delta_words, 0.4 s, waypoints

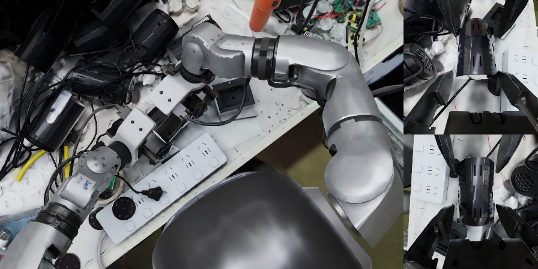R -42 699 180, -26 92 -29, -74 0 67, 76. L -97 718 127, 48 69 54, 75 -1 -66, 80. Camera 761, 0 99 16, 100 0 0

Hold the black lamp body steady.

R left 1 down 8 near 2 tipaway 0 open 1 L right 1 down 11 near 3 cw 1
